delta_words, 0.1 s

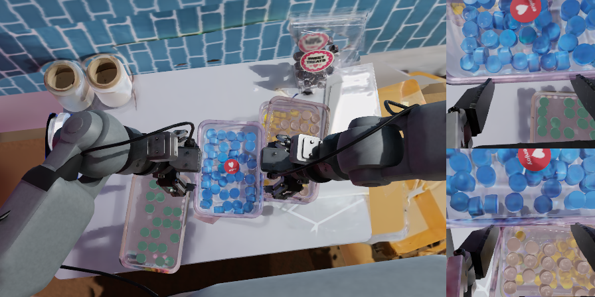R 81 1048 202, -42 90 11, 7 -9 99, 71. L -53 1047 207, 42 90 7, -2 9 -100, 70. Camera 1221, 0 97 23, 100 0 0

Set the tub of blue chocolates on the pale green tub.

R left 40 up 2 near 19 tipleft 1 close 1 L left 23 near 18 cw 1 tipright 1 close 1
